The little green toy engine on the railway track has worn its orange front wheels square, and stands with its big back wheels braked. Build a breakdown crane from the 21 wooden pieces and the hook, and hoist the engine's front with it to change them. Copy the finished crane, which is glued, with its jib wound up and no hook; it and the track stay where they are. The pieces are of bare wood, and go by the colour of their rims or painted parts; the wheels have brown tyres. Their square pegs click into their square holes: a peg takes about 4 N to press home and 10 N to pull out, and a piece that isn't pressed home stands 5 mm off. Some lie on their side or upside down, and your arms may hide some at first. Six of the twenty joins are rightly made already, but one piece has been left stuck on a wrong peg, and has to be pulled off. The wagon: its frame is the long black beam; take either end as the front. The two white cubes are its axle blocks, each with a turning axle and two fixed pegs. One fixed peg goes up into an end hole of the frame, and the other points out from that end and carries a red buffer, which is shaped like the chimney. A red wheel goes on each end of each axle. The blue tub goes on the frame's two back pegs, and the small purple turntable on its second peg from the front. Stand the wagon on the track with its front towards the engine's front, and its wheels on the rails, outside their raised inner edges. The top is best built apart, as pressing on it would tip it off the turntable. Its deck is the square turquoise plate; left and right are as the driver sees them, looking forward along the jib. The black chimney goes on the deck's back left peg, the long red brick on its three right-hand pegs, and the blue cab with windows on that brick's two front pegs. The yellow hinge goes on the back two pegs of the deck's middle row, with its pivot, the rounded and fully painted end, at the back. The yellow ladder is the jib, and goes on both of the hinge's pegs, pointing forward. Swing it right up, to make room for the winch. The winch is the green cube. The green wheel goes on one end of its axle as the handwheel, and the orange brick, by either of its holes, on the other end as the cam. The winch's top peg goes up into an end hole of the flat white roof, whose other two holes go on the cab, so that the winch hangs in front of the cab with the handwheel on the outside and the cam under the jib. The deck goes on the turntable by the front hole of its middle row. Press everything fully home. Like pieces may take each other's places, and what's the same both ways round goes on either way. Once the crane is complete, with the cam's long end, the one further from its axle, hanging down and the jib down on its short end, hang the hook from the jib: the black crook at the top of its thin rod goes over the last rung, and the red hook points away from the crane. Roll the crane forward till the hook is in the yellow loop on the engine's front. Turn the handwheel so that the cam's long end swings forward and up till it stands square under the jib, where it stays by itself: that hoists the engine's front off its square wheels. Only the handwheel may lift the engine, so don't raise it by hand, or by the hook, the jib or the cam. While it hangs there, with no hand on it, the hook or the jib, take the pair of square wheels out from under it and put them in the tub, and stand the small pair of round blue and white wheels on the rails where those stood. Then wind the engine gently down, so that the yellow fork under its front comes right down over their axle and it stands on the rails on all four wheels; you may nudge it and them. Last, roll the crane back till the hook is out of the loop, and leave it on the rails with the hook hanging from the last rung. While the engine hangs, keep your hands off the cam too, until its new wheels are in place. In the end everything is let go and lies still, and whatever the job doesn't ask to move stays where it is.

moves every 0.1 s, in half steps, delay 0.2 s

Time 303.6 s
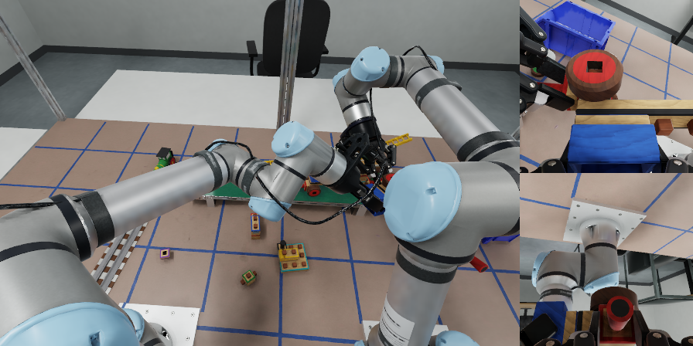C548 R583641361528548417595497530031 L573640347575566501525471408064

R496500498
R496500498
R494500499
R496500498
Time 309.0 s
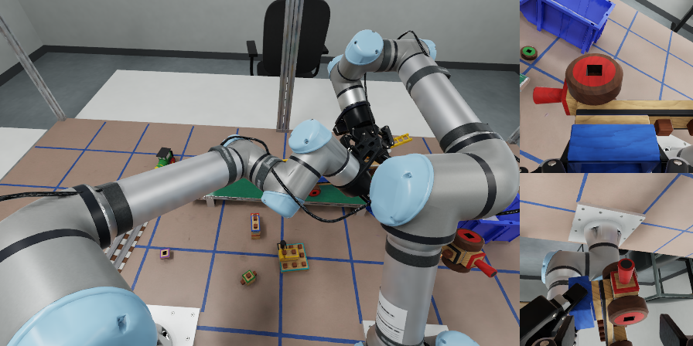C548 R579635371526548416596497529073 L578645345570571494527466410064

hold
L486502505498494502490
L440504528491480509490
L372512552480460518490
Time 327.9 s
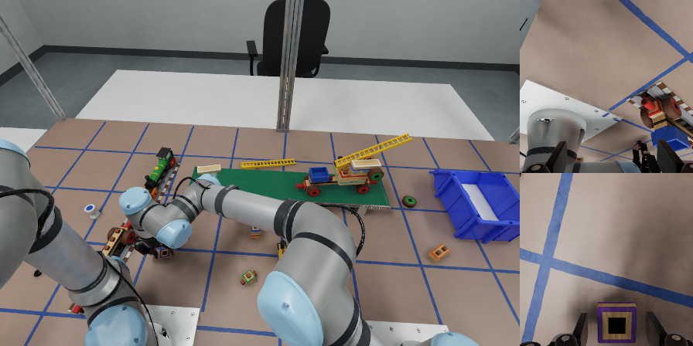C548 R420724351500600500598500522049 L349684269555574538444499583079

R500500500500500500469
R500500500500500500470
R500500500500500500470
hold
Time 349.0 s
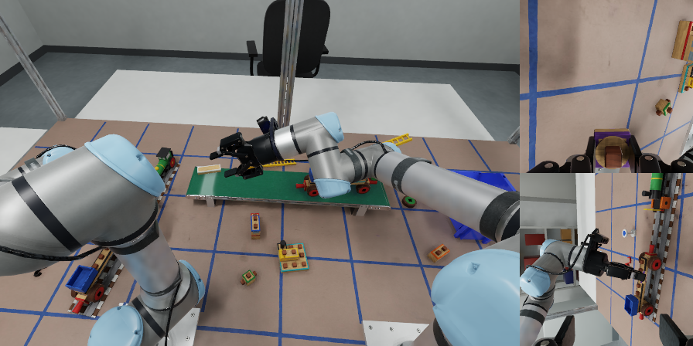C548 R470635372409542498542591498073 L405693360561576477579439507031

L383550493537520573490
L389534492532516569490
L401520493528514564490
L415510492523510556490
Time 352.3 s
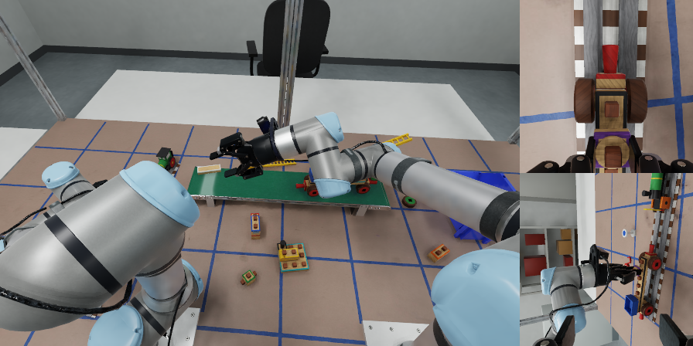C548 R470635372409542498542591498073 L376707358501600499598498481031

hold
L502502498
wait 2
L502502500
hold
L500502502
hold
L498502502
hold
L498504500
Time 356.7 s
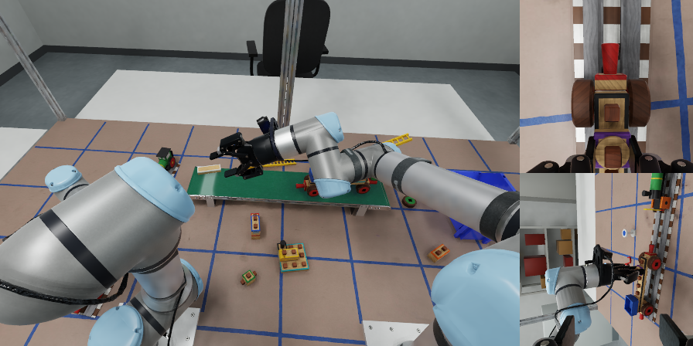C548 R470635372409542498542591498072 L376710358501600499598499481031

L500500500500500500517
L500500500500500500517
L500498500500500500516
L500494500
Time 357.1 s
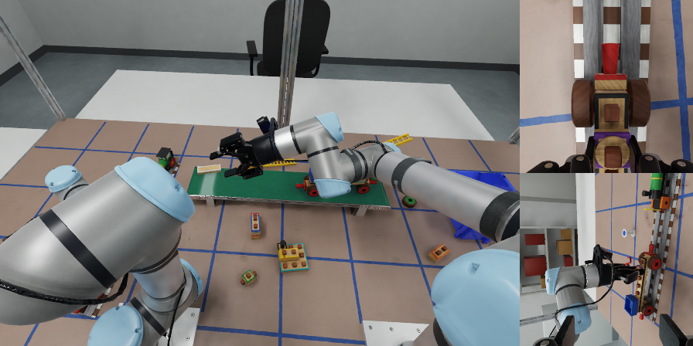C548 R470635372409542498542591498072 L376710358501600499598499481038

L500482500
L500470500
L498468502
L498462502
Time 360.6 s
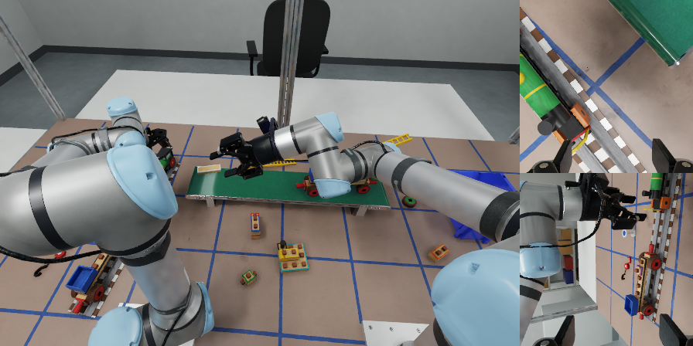C548 R470635372409542498542591498072 L405692411500600499565499424072

L724522626500564500500
L686518600500552500500
L699522590500552500500
L685524572500546500500
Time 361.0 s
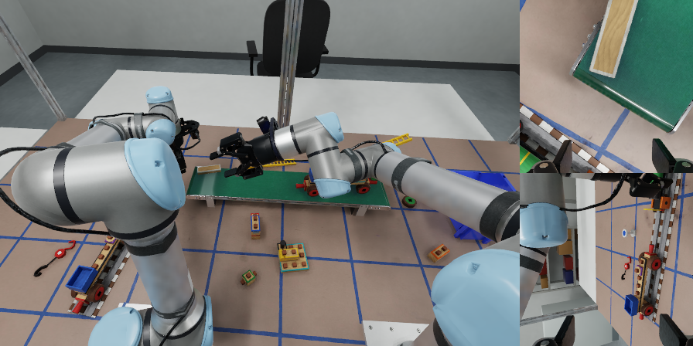C548 R470635372409542498542591498072 L428693427500600499544499410072

L656522554500538500500
L612516536498528500500
L568512520498518500500
L535508511498510500500
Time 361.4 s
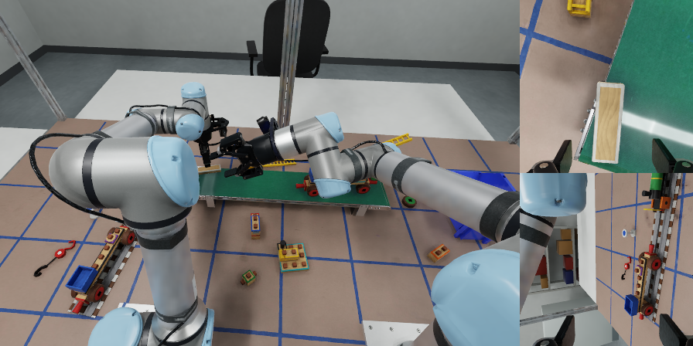C548 R470635372409542498542591498072 L449695436500600499526499403072

L516506505
L506504501
L502504500
hold
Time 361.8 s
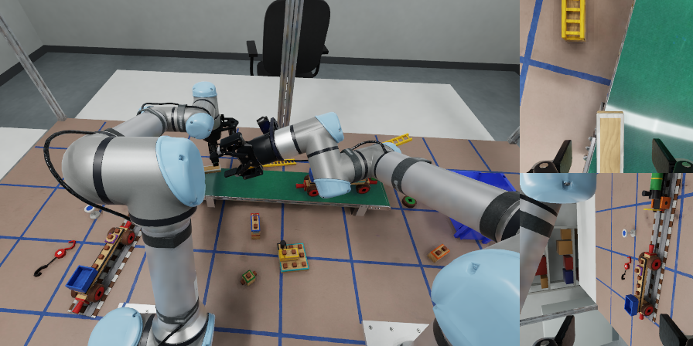C548 R470635372409542498542591498072 L456696438500600499520499402072

hold
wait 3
L500512500500498500479
L500524500500498500479
L500530500500498500479
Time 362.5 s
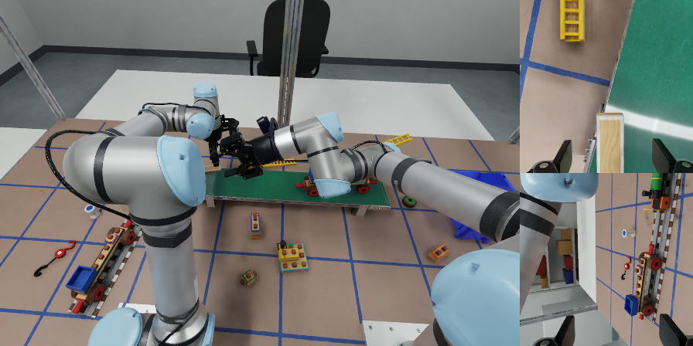C548 R470635372409542498542591498072 L456697438500600498520498402072

L500538500
L500542500500500500489
L500538498
L500538498
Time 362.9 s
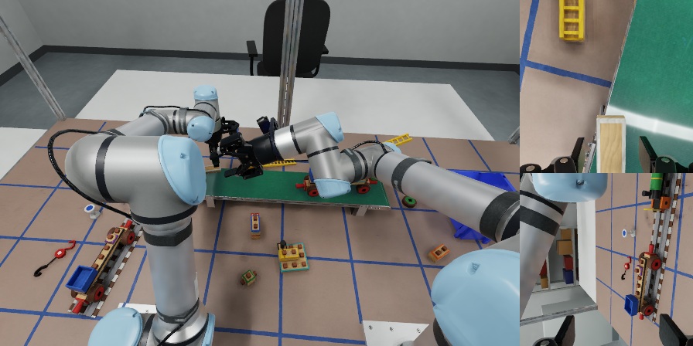C548 R470635372409542498542591498072 L456700439500600498520498402051

L500538498
L500538498
L500530498
L500526498
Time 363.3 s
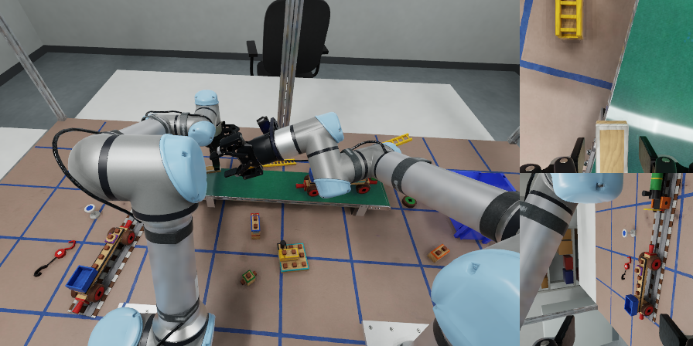C548 R470635372409542498542591498072 L456704438500600498520498402051

L500522500
L500518500
L500516500
L500510498500500500460
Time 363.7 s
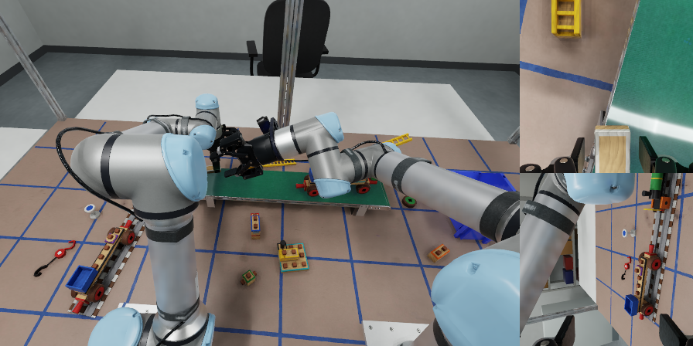C548 R470635372409542498542591498072 L456707438500600498520498402051

L500508498500500500460
L500504498500500500460
hold
L500502500500500500460
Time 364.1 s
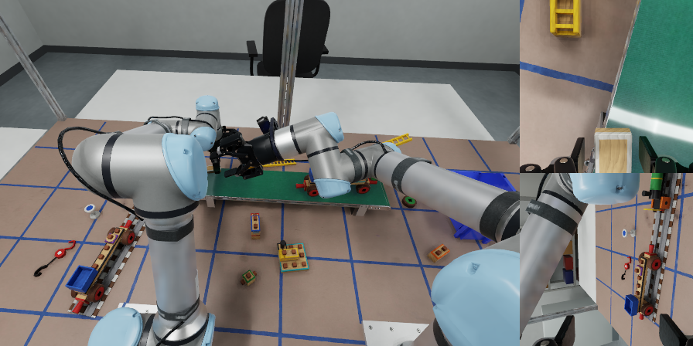C548 R470635372409542498542591498072 L456709438500600498520499402046

L500502500500500500469
L500502500500500500469
L500502500500500500469
hold
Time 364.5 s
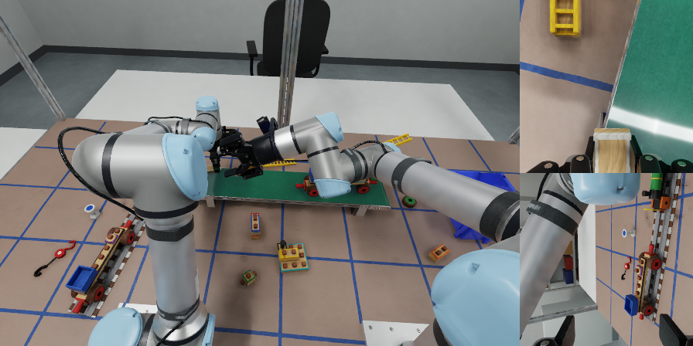C548 R470635372409542498542591498072 L456709438500600499520499402031

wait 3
L500496498
L500492498
L500480498
L500468498
L500466500
L500458502
L500454502
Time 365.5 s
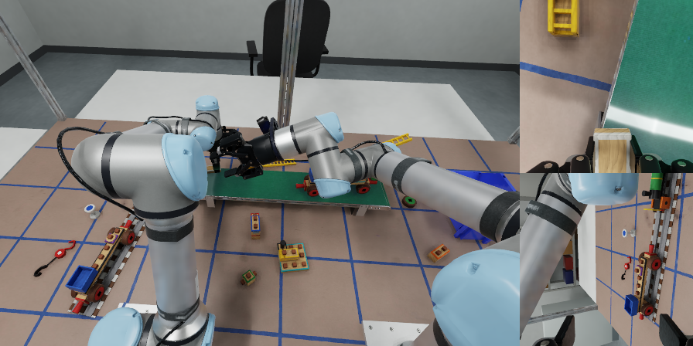C548 R470635372409542498542591498072 L456708438500600498520498402031

L500462502
L500470502
L500480502
L500486502
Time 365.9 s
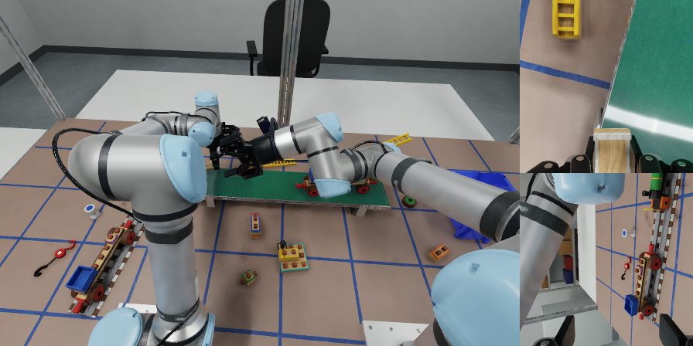C548 R470635372409542498542591498072 L456704438500600498520498402031

L500490502
L500494502
hold
hold
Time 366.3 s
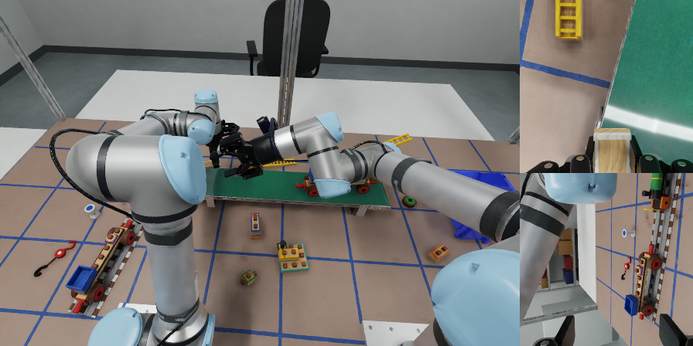C548 R470635372409542498542591498072 L456702438500600498520498402031

hold
L500504500
hold
hold
L500504500
L500504498
L500504498
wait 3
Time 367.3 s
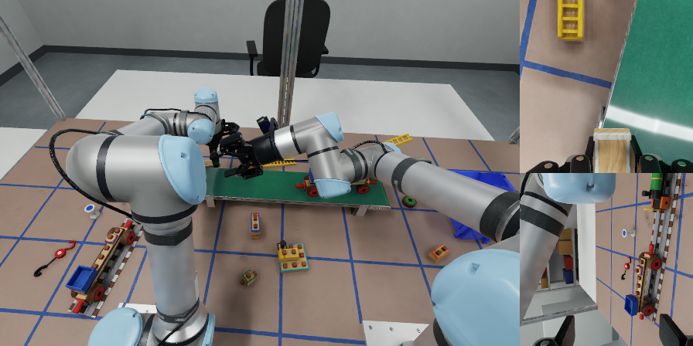C548 R470635372409542498542591498072 L456701438500600499520499402031

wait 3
L489494485498502496490
L463482445489504487490
L433460384478508474490
L411436319470512457490
L408416263466512439490
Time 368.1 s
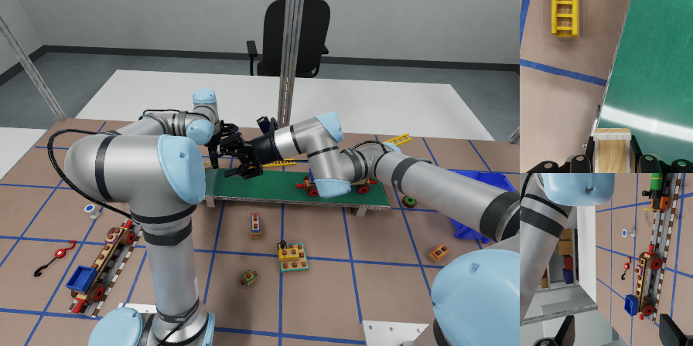C548 R470635372409542498542591498072 L454701436501600496519496402031

L432430301475510446490
L451422288480506438490
L475422295488502435490
L490424306492500434490
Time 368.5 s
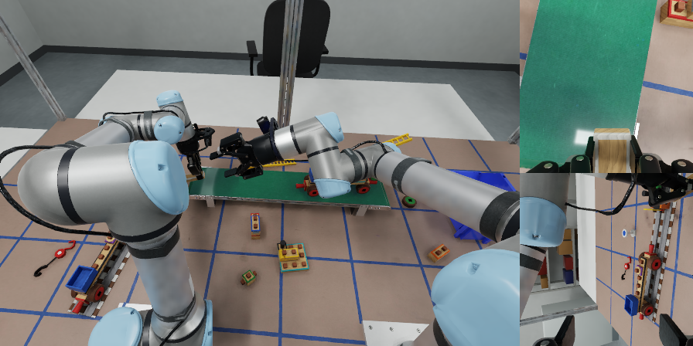C548 R470635372409542498542591498072 L444693412521596483512480403031

L502436343497498444490
L506454393501498462490
L506472437502498476490
L505484469501498488490
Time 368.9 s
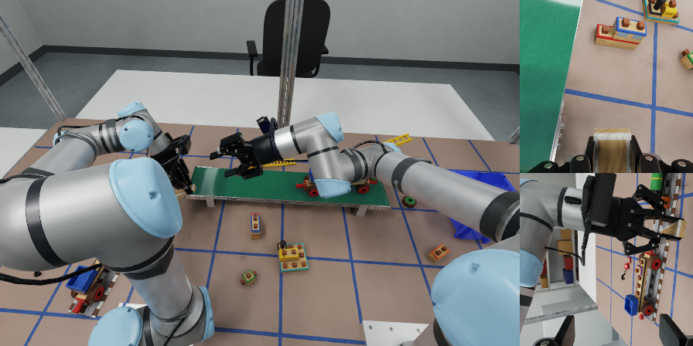C548 R470635372409542498542591498072 L441685390544587478505473404031

L503492486
L501496494
L500496498
hold
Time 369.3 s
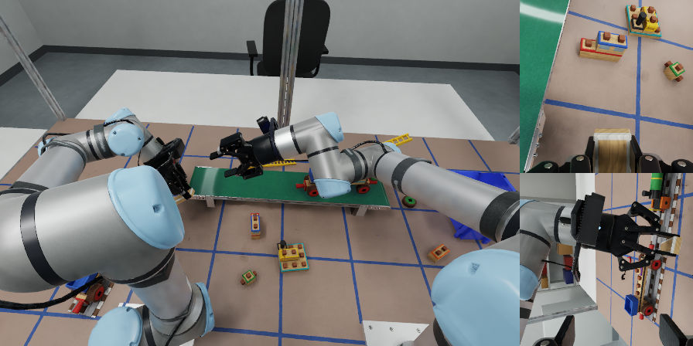C548 R470635372409542498542591498072 L442683384551584479504473404031

hold
L513508487506510503490
L548534451517534512490
L585568400532568523490
L615598349547600534490
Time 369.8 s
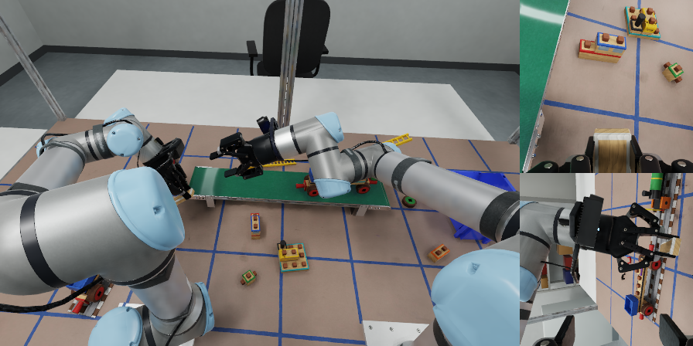C548 R470635372409542498542591498072 L442682383551584479503474404031

L622618316558620539490
L595596349547598532490
L577590356545594530490
L552570387536574523490
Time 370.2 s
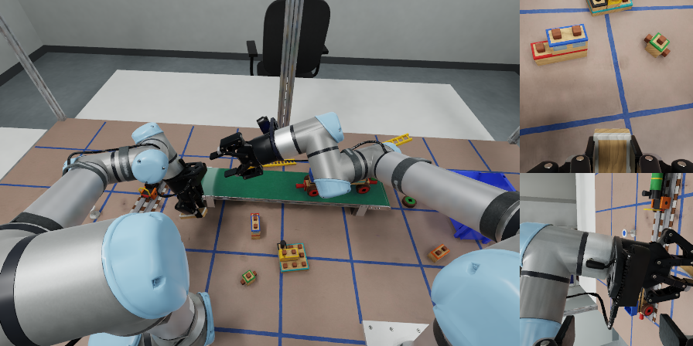C548 R470635372409542498542591498072 L455692368533592479472489405031

L533550421526552516490
L520532450517534511490
L510518473509518505490
L505508488504510504490
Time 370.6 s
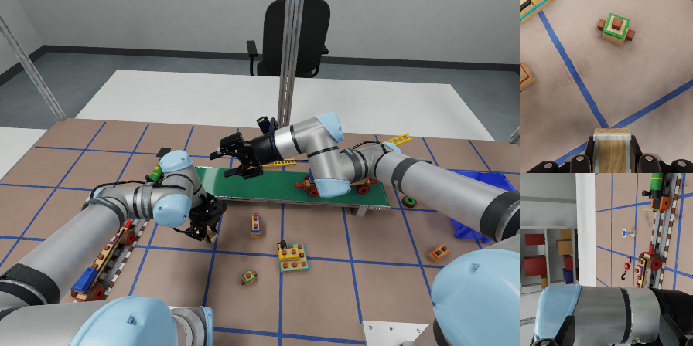C548 R470635372409542498542591498072 L462701354518597486443499418031

L501504494
hold
hold
L510504497
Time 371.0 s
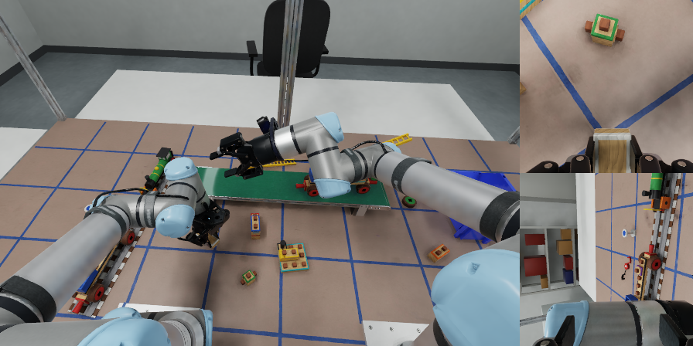C548 R470635372409542498542591498072 L463703351515598488438500421031

L531512487502508504490
L564522470505516510490
L596534449509524515490
L624542427514532519490
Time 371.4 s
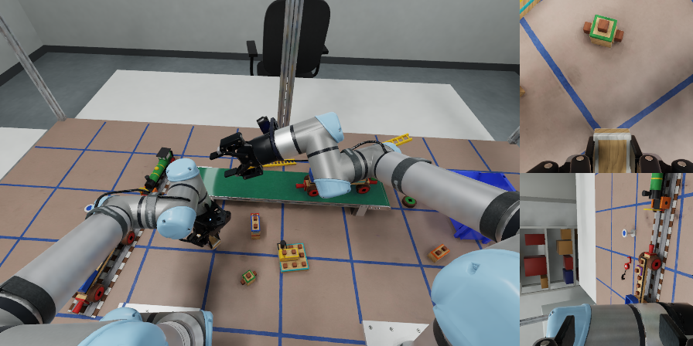C548 R470635372409542498542591498072 L464703350514598488437500423031

L638546407518536518490
L639544397520536516490
L623540398519534514490
L595530415515526509490
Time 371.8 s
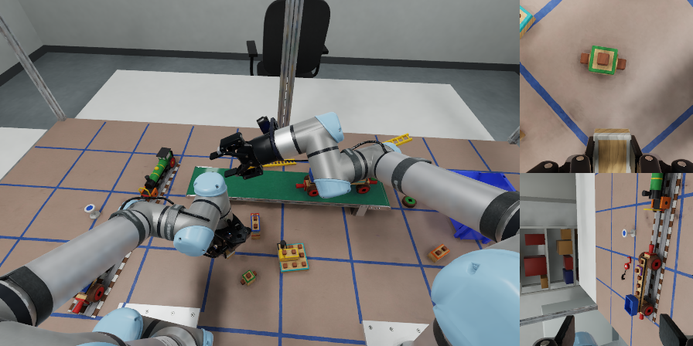C548 R470635372409542498542591498072 L478708343506600492428499431031

L563520440511518505490
L537512463506510503490
L518506480
L509504491
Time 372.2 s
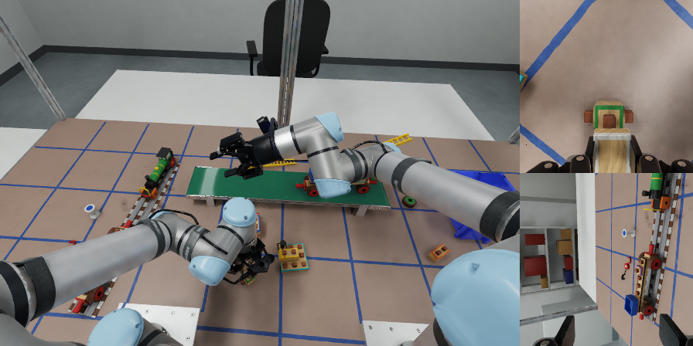C548 R470635372409542498542591498072 L490712332501600499420500440031

L504502496
hold
hold
hold
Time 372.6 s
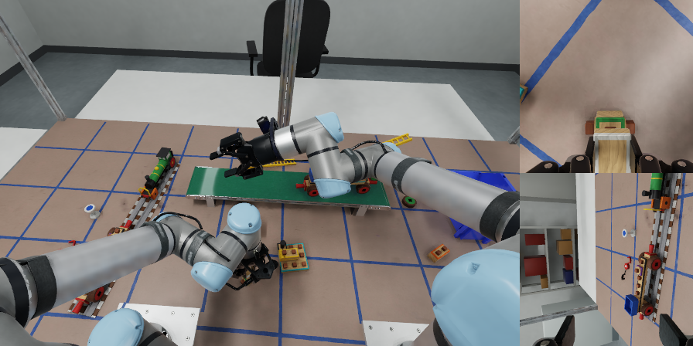C548 R470635372409542498542591498072 L492712331500600500419500442031

hold
L500504502
L500508502
L500512502
L500514502
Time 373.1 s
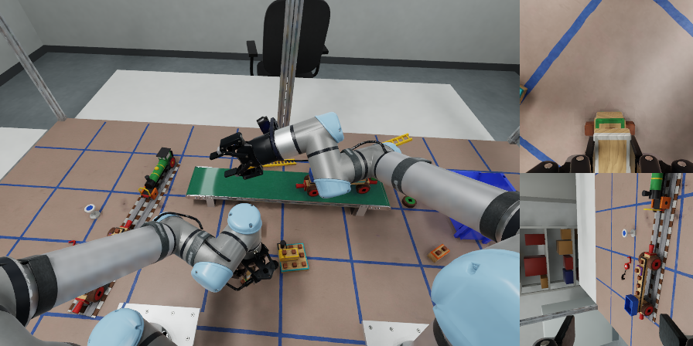C548 R470635372409542498542591498072 L492712330500600500419500441031

L500514502
L500514502
L500512502
L500510500
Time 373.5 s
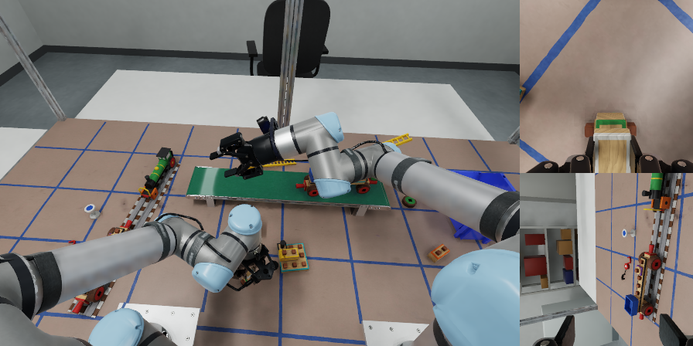C548 R470635372409542498542591498072 L492714331500600500419500441031

L500508500
L500508500
L500506500
L500506500
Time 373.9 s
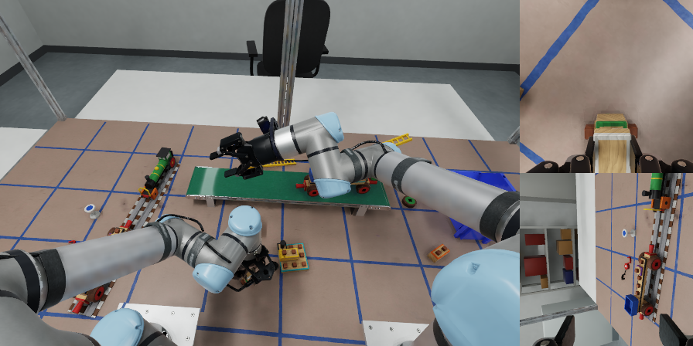C548 R470635372409542498542591498072 L492715331500600500419500441031

L500504500
L500504500
hold
hold
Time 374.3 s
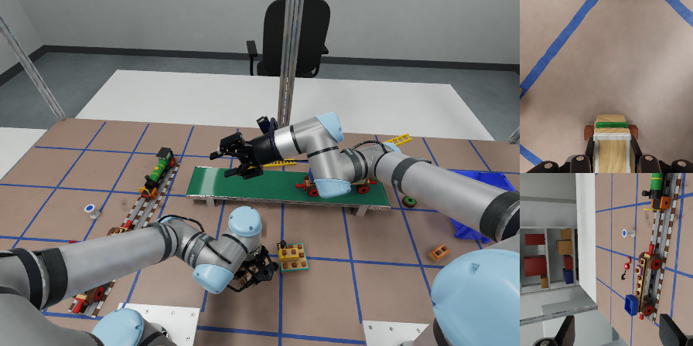C548 R470635372409542498542591498072 L492716331500600500419500441031

L498502500
hold
L496502500
L498502498
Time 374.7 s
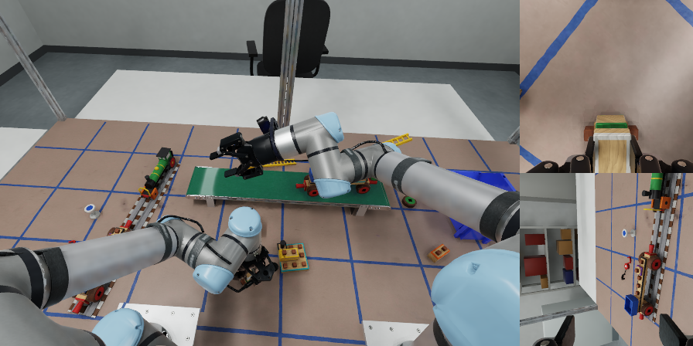C548 R470635372409542498542591498072 L492716331500600500419500441031

hold
hold
L502500498
L502500500
L504500500
L502502500
L500504502
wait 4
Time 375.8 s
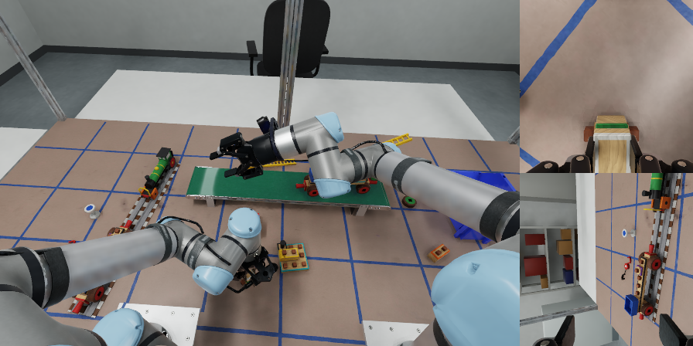C548 R470635372409542498542591498072 L492717330500600500419500441031

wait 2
L500502500
L500504500
L500504500
L500504500
L500506500
L500506500
L500506500
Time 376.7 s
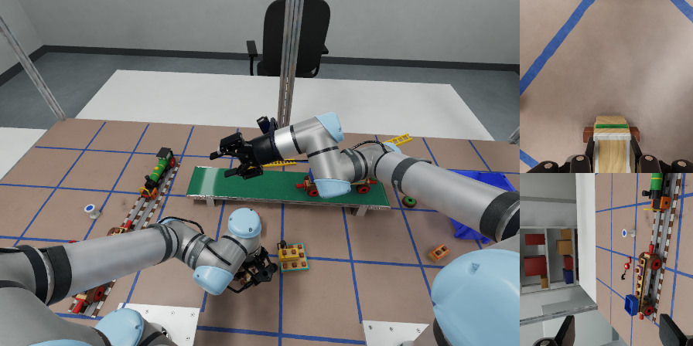C548 R470635372409542498542591498072 L492718331500600500419500441031

L500506498
L500506498
L500504498
L500504498
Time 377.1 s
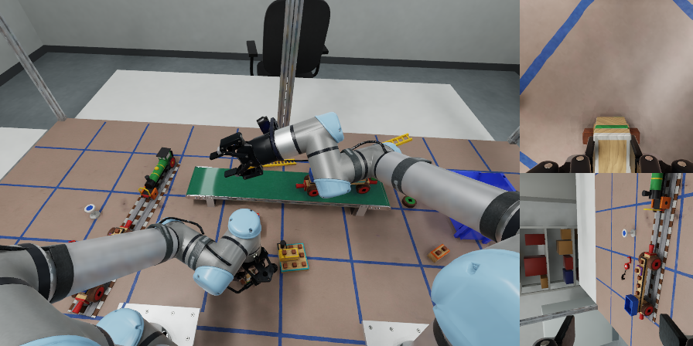C548 R470635372409542498542591498072 L492718331500600500419500441031

hold
L500504500
hold
hold
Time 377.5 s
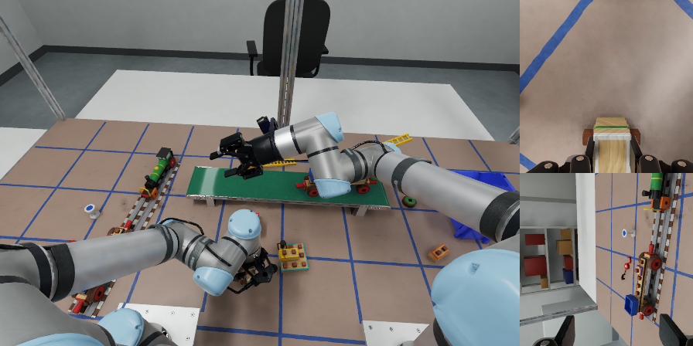C548 R470635372409542498542591498072 L492719331500600500419500441031

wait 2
L500496500
L500492500
L500480500
L500468500
L502466502
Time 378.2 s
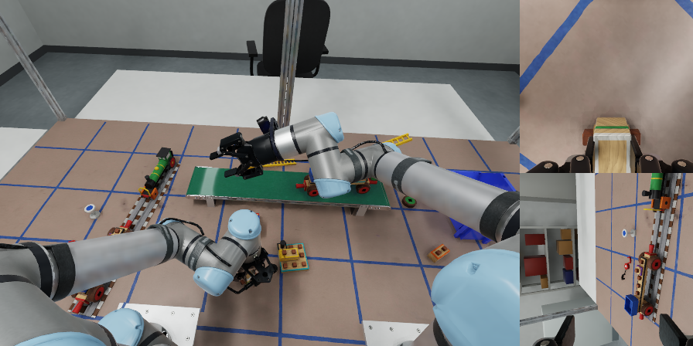C548 R470635372409542498542591498072 L491719331500600500419500441032

L502460502
L502458502
L502464502
L502472502
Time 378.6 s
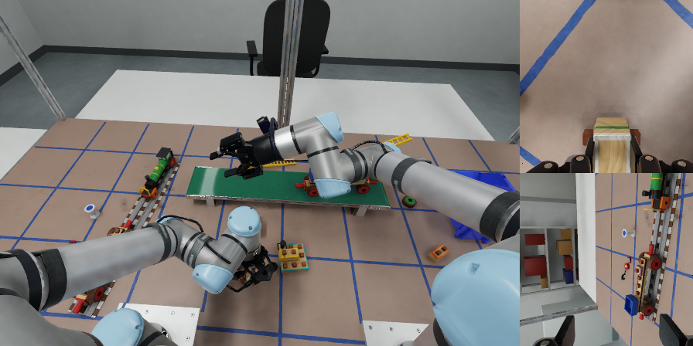C548 R470635372409542498542591498072 L491715330500600500419499441032

L502482502
L502488502
L502492502
L502494502
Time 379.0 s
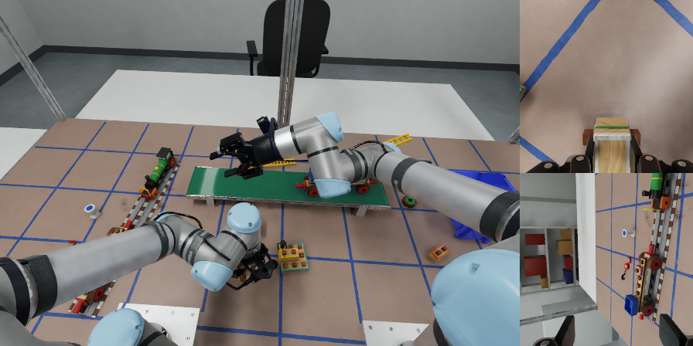C548 R470635372409542498542591498072 L491712331500600500419499441032

L502496502
hold
hold
hold
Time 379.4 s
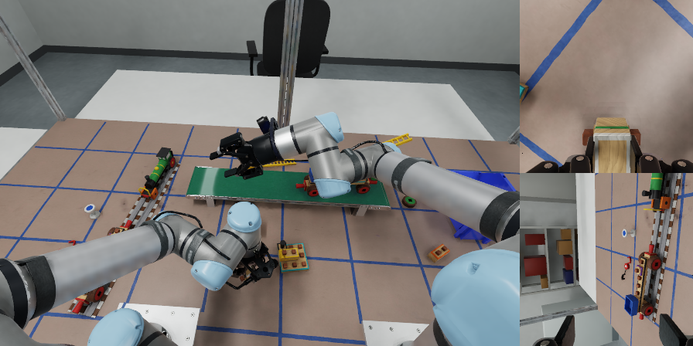C548 R470635372409542498542591498072 L492711331500600500419500441032

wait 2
R502502502498502500500
R511508511494502499500
R522518524489504495500
R538530541481506492500
R556540559475510488500
R571550572467512485500
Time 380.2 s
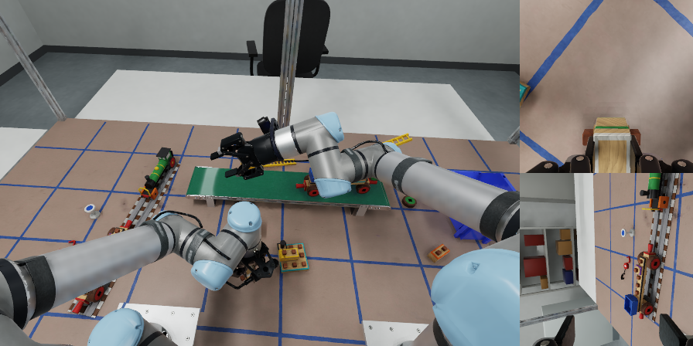C548 R471636373410543497543590496072 L492711331500600500419500441032

R587558578460514484500
R604564581454516484500
R618566580448516485500
R627566575442518485500
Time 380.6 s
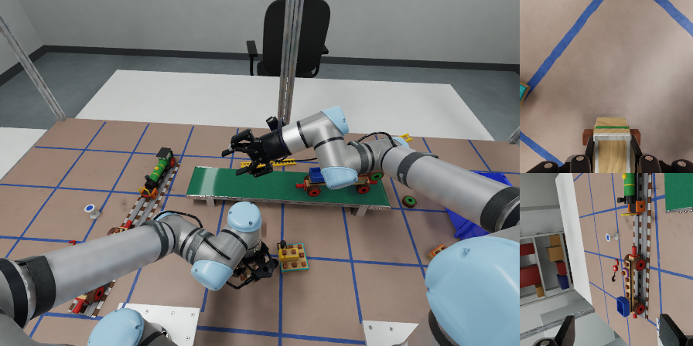C548 R478642380412548496548586483072 L492711331500600500419500441031

R637562568439518487500
R642556557437518490500
R645546547435518494500
R644536537435518496500
